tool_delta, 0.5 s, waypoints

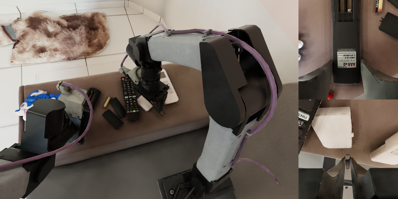R 119 561 252, 15 98 -16, 70 1 71, 9. L -137 567 179, 18 69 70, 97 0 -25, 46. Camera 586, 14 89 44, 99 -16 0

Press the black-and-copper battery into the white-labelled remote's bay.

R601438429503516562491 L497501500499499500454
